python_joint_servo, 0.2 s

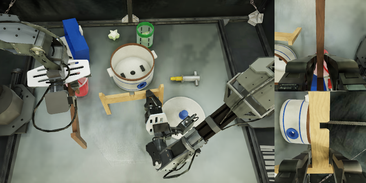R joints 31 37 5 -68 106 -135, -17 -60 137, 99 9 -10, 10 5 99, 34. L joints -8 -10 14 2 88 73, -24 171 219, 0 0 -100, -20 98 0, 12. Camera -317 -14 778, 44 -1 -90, -3 -100 0
right.servo_j([0.546, 0.646, 0.086, -1.191, 1.849, -2.350])
right.gripper.move(0.034)
left.servo_j([-0.147, -0.174, 0.237, 0.028, 1.536, 1.271])
left.gripper.move(0.012)

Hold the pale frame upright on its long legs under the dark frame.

right.servo_j([0.579, 0.728, 0.024, -1.273, 1.862, -2.298])
right.gripper.move(0.000)
left.servo_j([-0.110, -0.084, 0.175, 0.027, 1.505, 1.307])
left.gripper.move(0.000)
